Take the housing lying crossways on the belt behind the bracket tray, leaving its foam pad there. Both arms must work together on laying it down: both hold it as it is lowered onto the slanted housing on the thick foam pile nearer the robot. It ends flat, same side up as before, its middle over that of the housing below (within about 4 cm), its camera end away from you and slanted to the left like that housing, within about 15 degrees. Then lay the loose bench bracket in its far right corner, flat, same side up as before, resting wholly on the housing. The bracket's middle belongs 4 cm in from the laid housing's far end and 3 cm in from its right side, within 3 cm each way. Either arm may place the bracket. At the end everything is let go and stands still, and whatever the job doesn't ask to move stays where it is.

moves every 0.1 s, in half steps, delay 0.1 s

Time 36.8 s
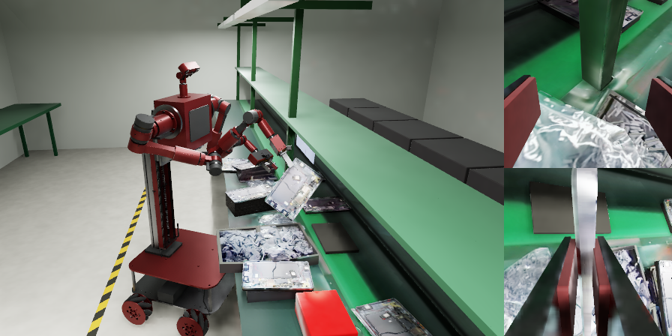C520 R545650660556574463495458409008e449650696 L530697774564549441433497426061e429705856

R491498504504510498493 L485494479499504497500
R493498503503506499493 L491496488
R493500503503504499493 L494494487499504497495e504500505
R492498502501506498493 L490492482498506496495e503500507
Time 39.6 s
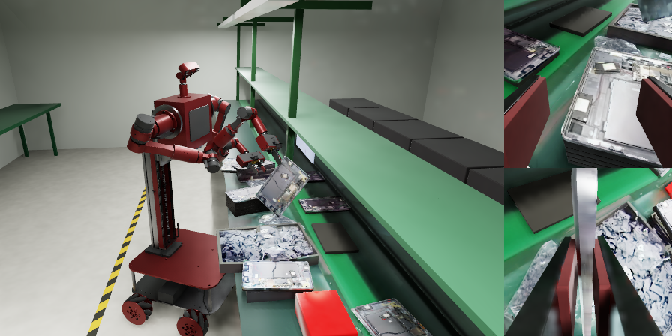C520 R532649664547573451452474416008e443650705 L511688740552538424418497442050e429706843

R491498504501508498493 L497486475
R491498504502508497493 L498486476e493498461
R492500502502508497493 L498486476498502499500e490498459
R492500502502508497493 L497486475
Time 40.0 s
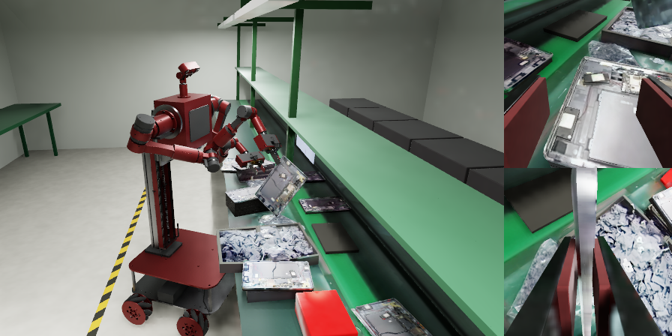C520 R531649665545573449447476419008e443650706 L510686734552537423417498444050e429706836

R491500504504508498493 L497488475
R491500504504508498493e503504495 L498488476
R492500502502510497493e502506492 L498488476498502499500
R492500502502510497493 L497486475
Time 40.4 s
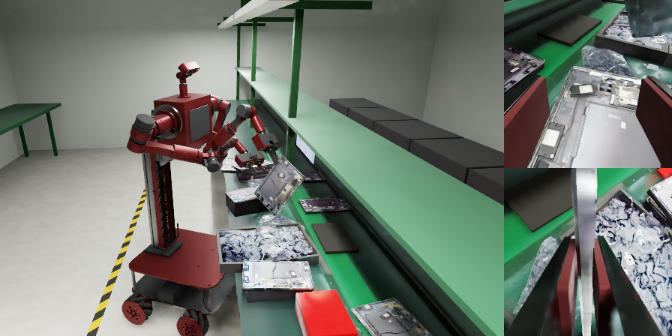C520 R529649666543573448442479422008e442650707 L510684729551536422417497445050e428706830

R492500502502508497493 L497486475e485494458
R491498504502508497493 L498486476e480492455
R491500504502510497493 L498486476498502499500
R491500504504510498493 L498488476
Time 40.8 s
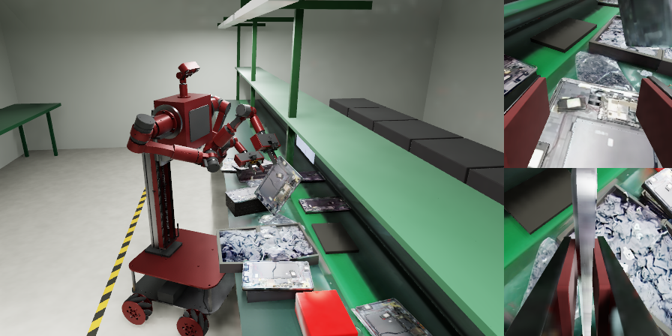C520 R527649666542573446436481426008e442651707 L509681723550536421416497445050e427705823

R491500504504508498493 L498488476e486490461
R492500502502508497493 L498486476e481488458
R495500501 L499490486
R495498501501506498493e505502491 L501492487498502499500
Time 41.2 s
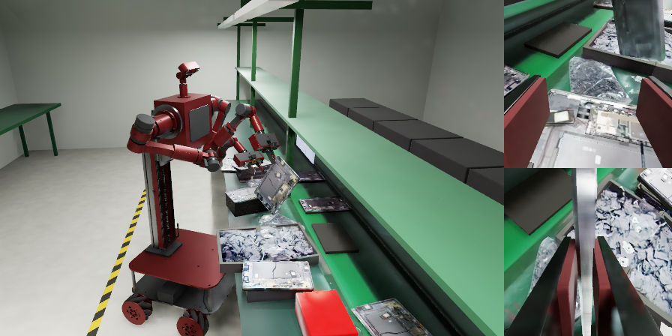C520 R525649666540573445432484429008e442650708 L508679718550535421416497446050e426703817

R493498503501508498493e505502491 L499490478
R492500502502508497493 L498488476e482486461
R492500502504508498493 L498486476e475484457
R491500504504508498493 L497486475497500501500
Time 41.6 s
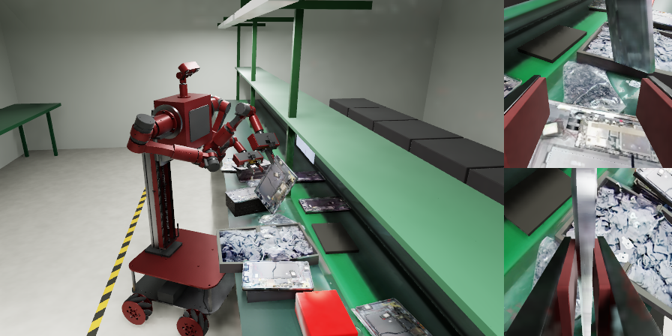C520 R524649667538574444428486433008e442650707 L507677713548535420415497447050e425702812

R492500502502510497493 L498488476
R491500504502510497493 L498488476500502500500
R491500504502508497493 L498486476e487484464
R491498504502508497493 L498486476e479482464
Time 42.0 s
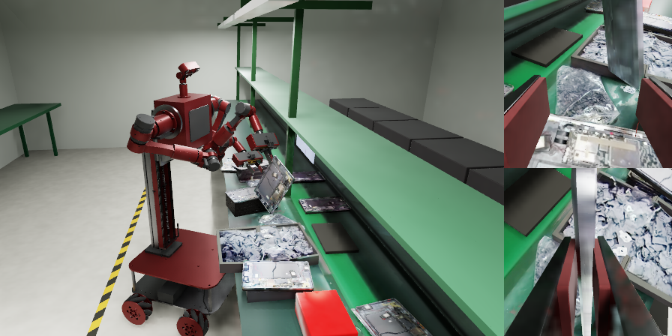C520 R522648668536574443423489437008e442650708 L506675707547535419414497449050e424700806

R492500502504508498493 L498488476498500499500
R492500502504508498493e504502493 L497488477
R492500502501508498493e505502491 L498490480498502499500
R495500501501506498493 L500490481
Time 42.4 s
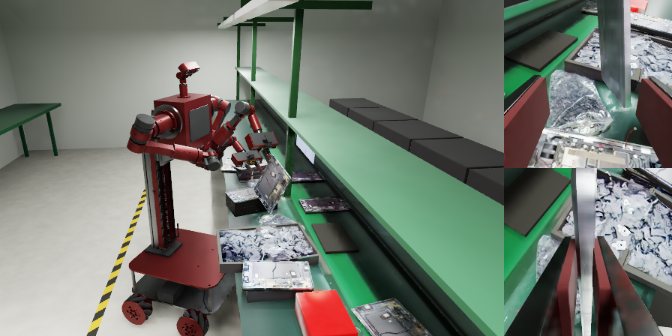C520 R520648669534574442420491441008e442650708 L505674703546535418414496449050e422697801

R495498501501506498493 L500490484e480482471
R495500501501506498493 L500490484e474480470
R496500502501506498493 L499492486
R496500502 L502494489
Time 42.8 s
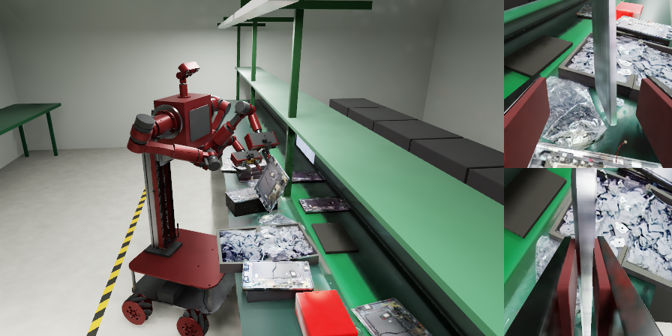C520 R519648668532574441417493445008e442650708 L504672699546534418413496450050e420695797

R495500501501504498493 L501494491499502497500
R495500501 L501494491
L501494494e481486481
R499500502501502498493 L502496497500500500495e476484478
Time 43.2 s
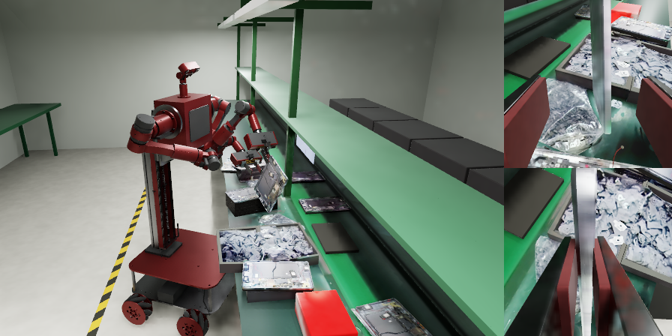C520 R518648669532574441416493446008e442650708 L503671696545534417413497451050e420694795

R497500501501504498493 L501496494499498502495
Re505502491 L501496494
R497500501501504498493e505502491 L500496496
L502496497
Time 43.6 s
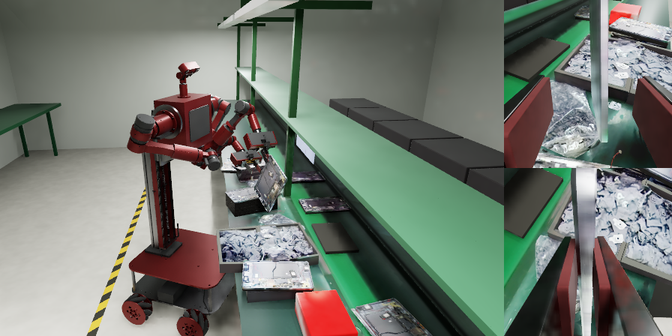C520 R518648670532575441415494447008e442650708 L504671695545534418413496451046e417692792

L502496497
R497500501 L502496497
R497500501503504499493 L502496497e487488487
L502496497e485488486
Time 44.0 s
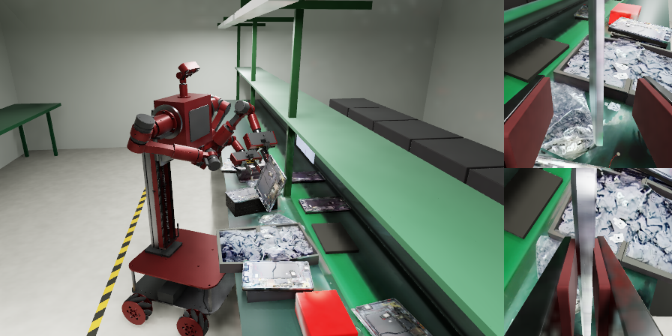C520 R517648670531575441414495449008e442650708 L503670694545534418413496451046e417691791

R497498501 L502498497
L502498497498502499500
L501496498
R497500501501502498493 L503496499e487488487
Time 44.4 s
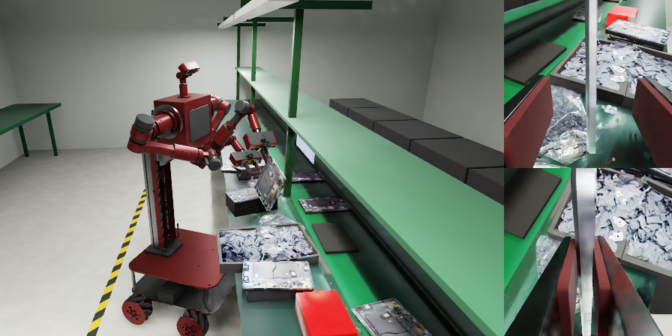C520 R517648670531575441414495449008e442650708 L503670693544533417413495452046e415690789

L504496498e482486484
R497500501500502500493 L502498497
L502498497
hold
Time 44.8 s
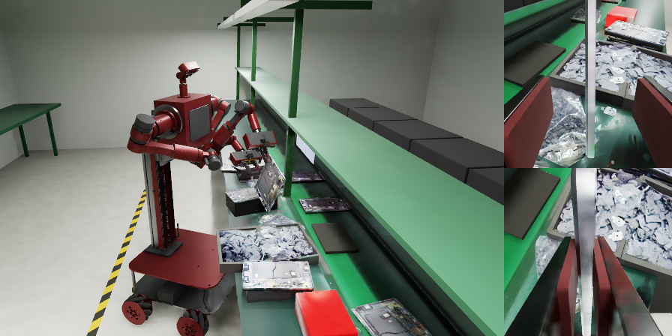C520 R517648669530575441413496450008e442650708 L503669692544533417412496452046e414689788

hold
hold
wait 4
L506502490502500501492
L511506478503500502492
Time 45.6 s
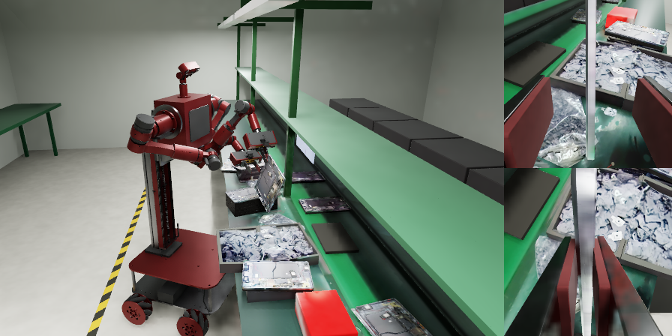C520 R517648669530575441413496450008e442650708 L503670691544534417413496452041e414688787

L512506477
L512506479502498501491
L511504481502498501491
L510504483
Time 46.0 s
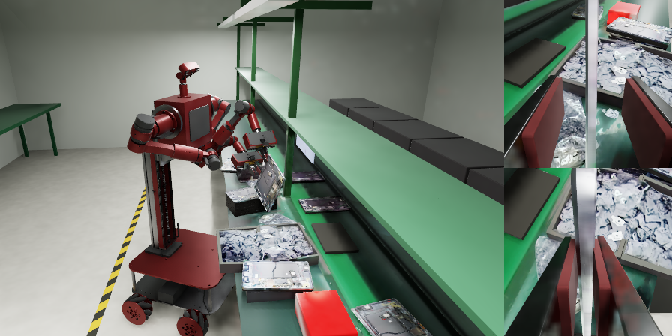C520 R517648669530575441413496450008e442650708 L506671687545536418413496451031e416686784

L509504485
L507504485
L505502491
L505502491
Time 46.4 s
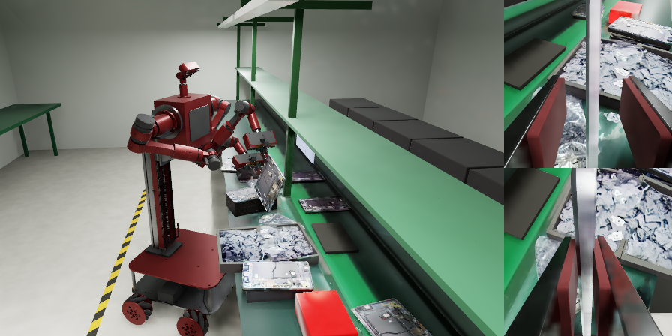C520 R517648669530575441413496450008e442650708 L507672684545536418413496451030e418686782

L506504490e519504500
L506504490e520506502
L505504491
L504502493
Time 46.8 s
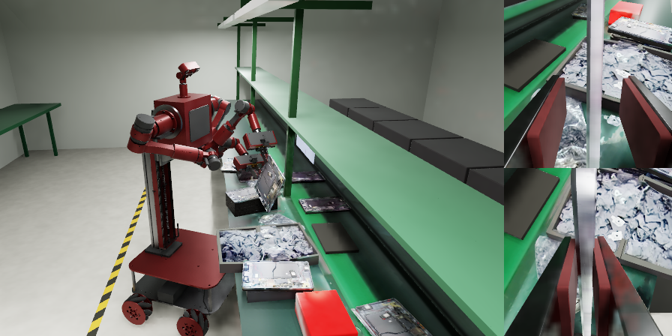C520 R517648669530575441413496450008e442650708 L508673682545536418413496451030e420686782

L504502493
L504502493502500501500
L503502495
L502500497e514506504
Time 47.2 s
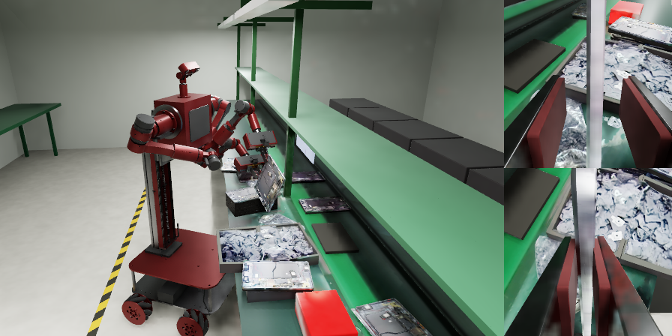C520 R517648669530575441413496450008e442650708 L509673681545536418413496451030e421686782

L502502497e515508507
L503502495
L503502495
L502502497
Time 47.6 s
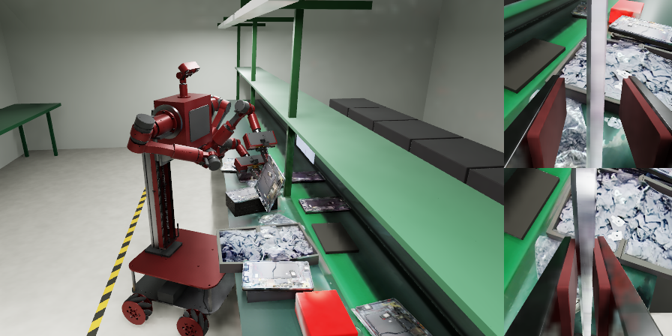C520 R517648669530575441413496450008e442650708 L510674680545536418413496451030e423687782

L502502497
L502500497
L502500497
L503500495
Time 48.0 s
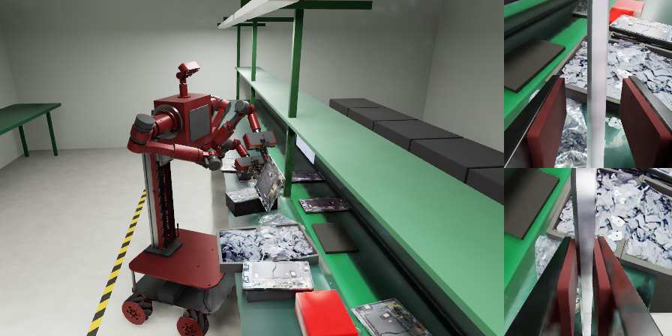C520 R517648669530575441413496450008e442650708 L510674679545537418413496451030e423687782

L501502494e511506504
L500502496e513506506
L502502497
hold
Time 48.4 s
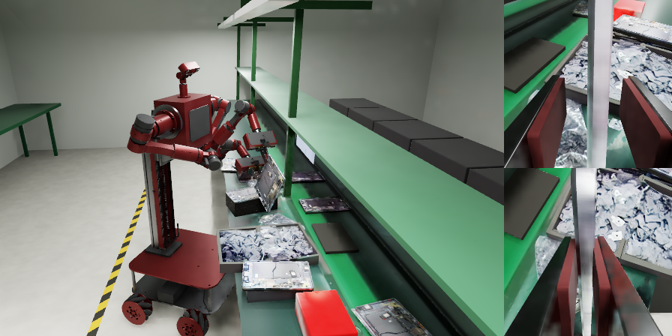C520 R517648669530575441413496450008e442650708 L511675678545537418413496451030e425687782

L501500498500500500470
L500500500500500500470
L500500500500500500493
L500500500500500500493
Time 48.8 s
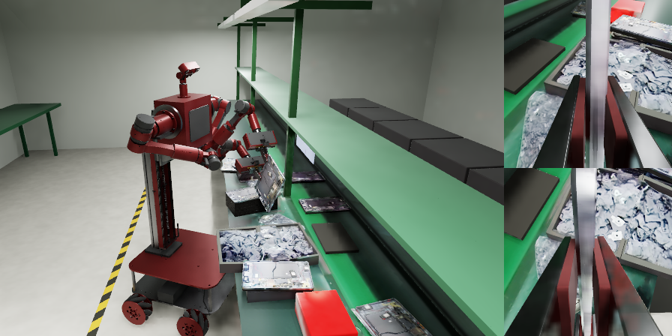C520 R517648669530575441413496451008e442650708 L511675678545536418413496451008e425687782

L500500500500500500493
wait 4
R500500500500502500523
R500500500500502500523
R500500500501500498509
hold
hold
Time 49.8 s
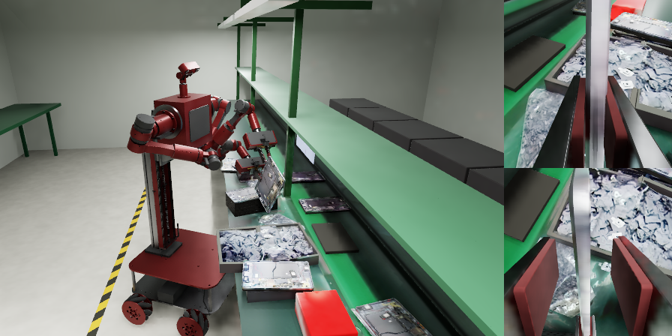C520 R517647669531574441413497451030e442650708 L511676678545537419413496451008e425687782

hold
R497490505
R496478511
R496472511
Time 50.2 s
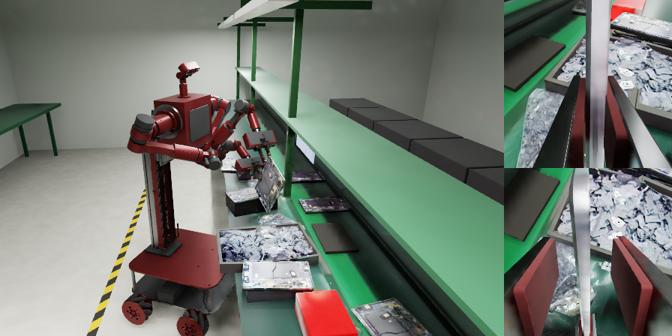C520 R516646670531574441413497451030e442649708 L511676678545537419413496451008e425687782

R496480507
R498482496501500498507
R500478488504498498507
R500476484504496498500
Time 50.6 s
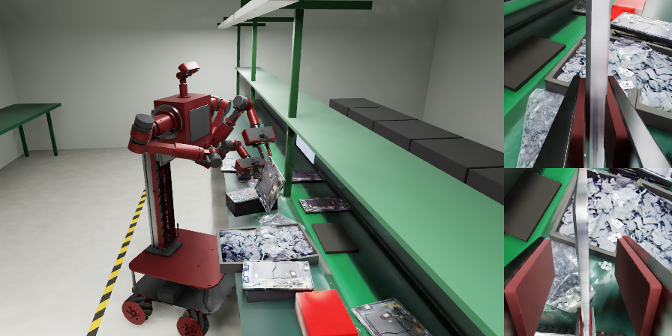C520 R516641670532575442413498450037e444646708 L511676678545537419413496451008e425687782

R500476484504498498500
R499476483507498497500
R500482488
R501492482504498498500 L499500502499500502493
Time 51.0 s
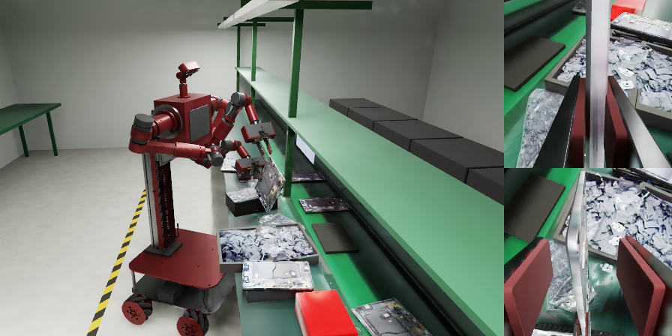C520 R516637667534576445414501449037e446644706 L511676678545537419413496451008e425687782

R501496475505496496500 L498500503498500503493
R501496471505496496500 L497502505498498503493
R503496472507496497500e512504477 L497502505496498502493
R503498472507498497500 L497500505495500504493e501508510
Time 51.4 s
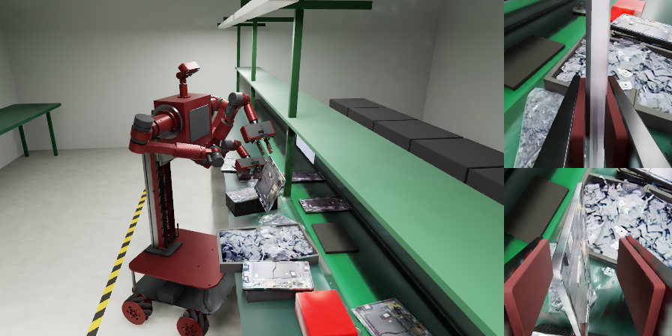C520 R516636662537577449416505446037e448644704 L510676679545537418414494450008e424687783

R503496472505498496500 L497500505e505506508
R503496472505496496500 L497500505498500503493
R502498478504498498500 L498500503
R499504478504498498505 L496500507495498504493
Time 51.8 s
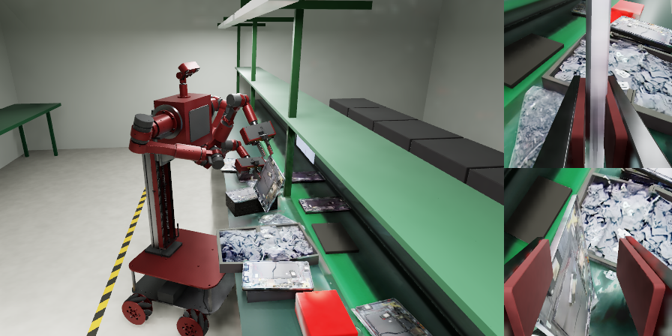C520 R517636656539579452417508445037e449645700 L510676680544536418414491450008e424688784

R499512478507496497505 L495502509494498506493
R499514474507496497500 L494502510496498507493
R499514474505498496500 L494502510496498507493
R498514476505498496500 L494502510494500506493
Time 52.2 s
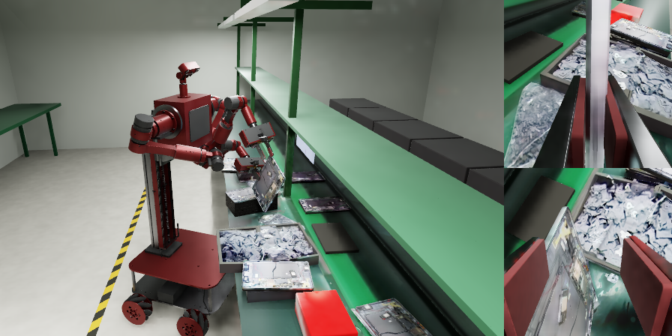C520 R517637652543579456419513443042e450647697 L509676682544535417415485449008e421688785

R498514476505496499500 L494500510494500506493
R498514473505496499500 L494500510493498508493
R499510478504498498500 L495500509494498506493
R497514482505498496500 L495502509494500506493
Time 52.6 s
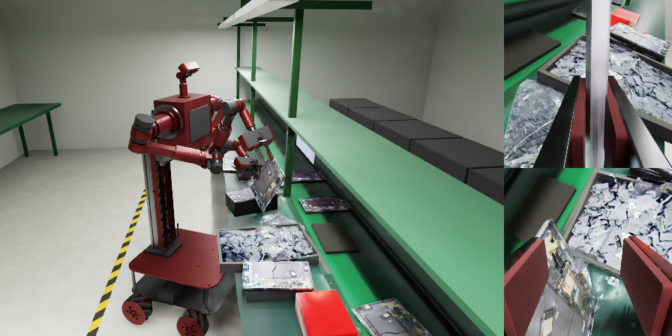C520 R516640647545580460420516442042e450649695 L508676684543533416416479449008e419689787

R495518481507496497500 L494502510494500506493
R495520478507496497500 L494500510494498506493
R495518478506496494500 L494502510495498509493
R494518480508496495500 L493502512495498509493
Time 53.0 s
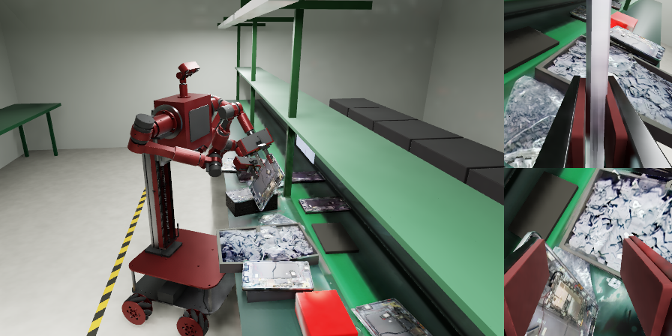C520 R515644643549580465423521440042e449651693 L506676686542532415418473449008e417689788

R494518480507498497500 L493500512493498508493
R495518478507498497500 L494500510493498508493
R496516484504496498500 L495502509494500506493
R494516487505496496500 L494502510494500506493
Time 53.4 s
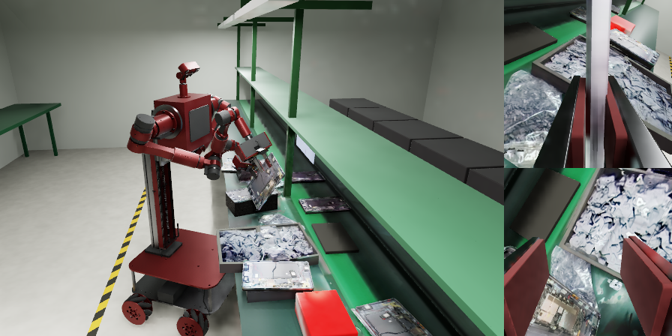C520 R514647638551581470425525439042e449654691 L505676688542530414420467450008e414689789

R490520489508496495500 L493502512493498508493e479496504
R487524490510494495500e494522482 L492502514492498509493e476496504
R486524492510494495500e492524481 L492502514492498509493
R486524489509496496500 L492502514493498508493
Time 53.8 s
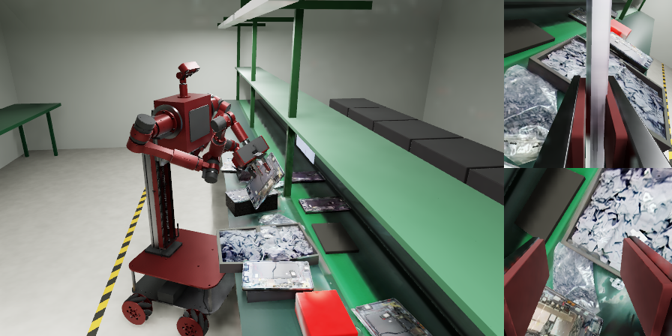C520 R512652636555580477428532438042e448657689 L504676691541527413423459451008e411689791

R486524489508494495500 L492502514492498509493
R491516492505496496500 L495502509494498506493
R490516497507498497505 L495502509494498506493
R486520501510494495505 L492502514493498508493
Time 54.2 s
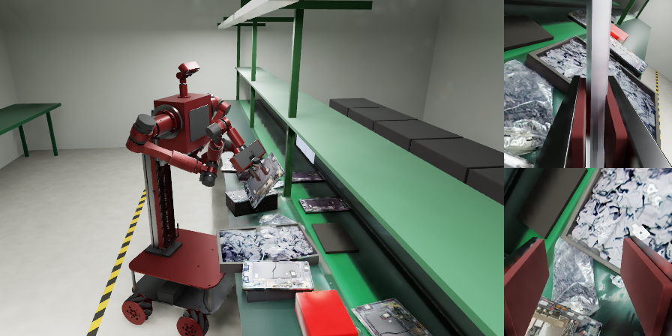C520 R510655635558580483431537437046e446660687 L502676693541525412426453452008e408689792

R483522501510494495500 L491502515492498509493
R484524500510494495500 L490504513492498509493
R484524500509494493500 L490504513492498509493
R484520500508496495500 L492504514493500508493
